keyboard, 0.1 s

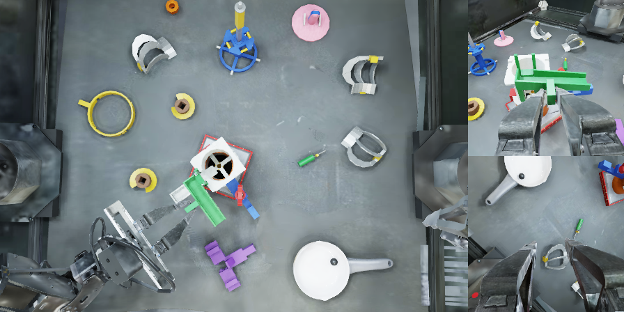R 297 476 -76, -41 89 -18, -78 -24 58, 30. L -76 549 -57, 78 27 56, 58 0 -81, 8. Camera 721, 0 100 6, 100 0 0

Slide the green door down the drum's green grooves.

L> x8
